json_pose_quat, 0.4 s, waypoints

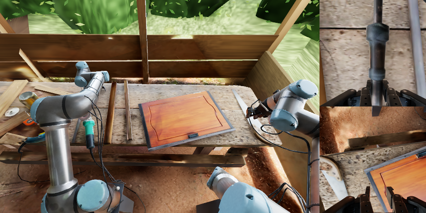R 404 -431 310, 28 -1 -96, 8 100 2, 35. L 759 670 35, 0 0 -100, -5 100 0, 25. Camera -61 77 939, 62 2 -78, 5 -100 2
{"right": {"position": [0.404, -0.431, 0.310], "rotation": [0.140, 0.043, 0.989, 0.002], "gripper": 0.035}, "left": {"position": [0.759, 0.670, 0.035], "rotation": [0.001, -0.024, 1.000, 0.001], "gripper": 0.025}}

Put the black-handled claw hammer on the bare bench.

{"right": {"position": [0.433, -0.433, 0.125], "rotation": [0.001, 0.087, 0.996, 0.000], "gripper": 0.000}, "left": {"position": [0.758, 0.669, 0.053], "rotation": [-0.004, -0.026, 1.000, -0.002], "gripper": 0.062}}
